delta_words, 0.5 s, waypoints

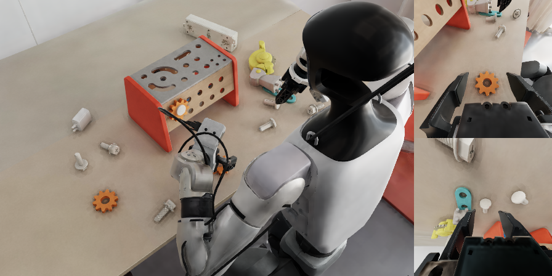R 197 730 725, -30 94 15, -50 -2 -87, 44. L 30 735 541, 41 61 67, 86 -2 -51, 71. Camera 780, 0 78 62, 100 0 0

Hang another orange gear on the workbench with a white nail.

R left 6 down 35 away 6 tipright 1 open 1 L right 2 down 30 near 1 tipaway 0 open 1
